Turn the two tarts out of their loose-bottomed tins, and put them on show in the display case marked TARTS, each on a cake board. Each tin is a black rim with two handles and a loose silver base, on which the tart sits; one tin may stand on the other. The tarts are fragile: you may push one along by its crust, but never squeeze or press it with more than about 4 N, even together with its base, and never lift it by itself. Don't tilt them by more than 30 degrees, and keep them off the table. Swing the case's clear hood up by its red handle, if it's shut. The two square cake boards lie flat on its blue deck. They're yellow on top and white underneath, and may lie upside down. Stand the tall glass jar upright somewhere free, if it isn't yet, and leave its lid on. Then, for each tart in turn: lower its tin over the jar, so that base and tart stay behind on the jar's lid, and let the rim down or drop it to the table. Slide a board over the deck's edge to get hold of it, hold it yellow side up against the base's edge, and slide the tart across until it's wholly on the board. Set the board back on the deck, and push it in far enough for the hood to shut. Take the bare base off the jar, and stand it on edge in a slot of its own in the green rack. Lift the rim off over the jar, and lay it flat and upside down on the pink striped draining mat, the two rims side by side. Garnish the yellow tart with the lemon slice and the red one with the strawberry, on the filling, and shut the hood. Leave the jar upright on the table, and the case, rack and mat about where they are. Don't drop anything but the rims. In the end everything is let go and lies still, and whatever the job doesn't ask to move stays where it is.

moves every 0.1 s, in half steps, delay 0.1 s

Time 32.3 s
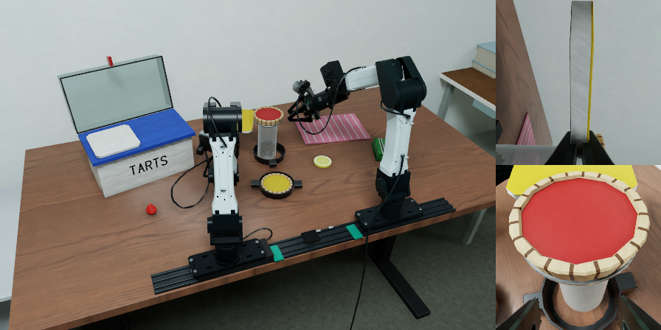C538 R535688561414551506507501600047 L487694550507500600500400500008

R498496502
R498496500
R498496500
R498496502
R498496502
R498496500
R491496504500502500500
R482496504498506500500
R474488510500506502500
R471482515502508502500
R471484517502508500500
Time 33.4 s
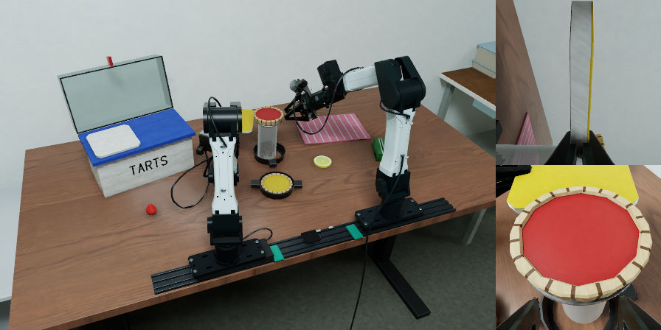C538 R532687561413549506507501600047 L487694550507500600500400500008

R471482519504508499500
R468482522506508499500
R464484523506508499500
R456488522504508499500
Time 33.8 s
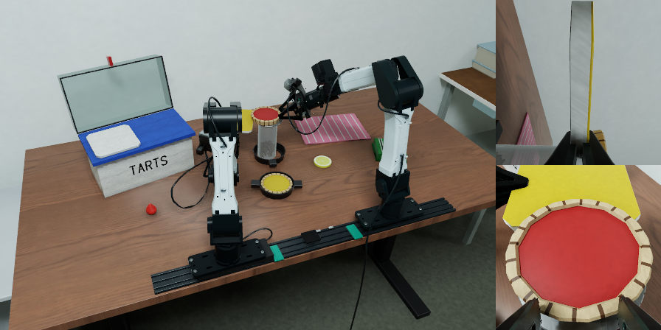C538 R526686561413549507508500600047 L487694550507500600500400500008

R452490523504508499500
R452494521502508498500
R452494521502508498500
R450494522504508499500
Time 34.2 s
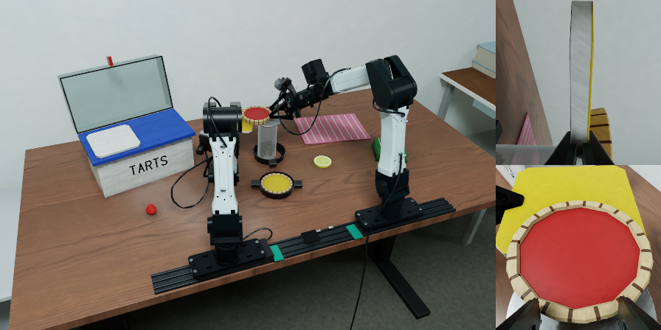C538 R519686562413548507508500600047 L487694550507500600500400500008

R450492522504508499500
R450490522504508499500
R450490524504508499500
R450492524504508499500
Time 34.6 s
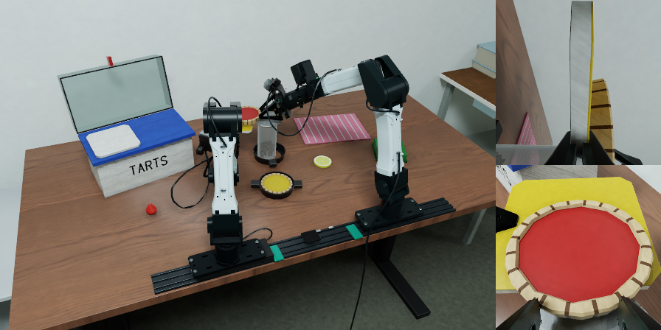C538 R509687563413548507508501600047 L487694550507500600500400500008

R448490524504506499500
R452490523506506499500
R455488520506506501500
R468486520506506501500
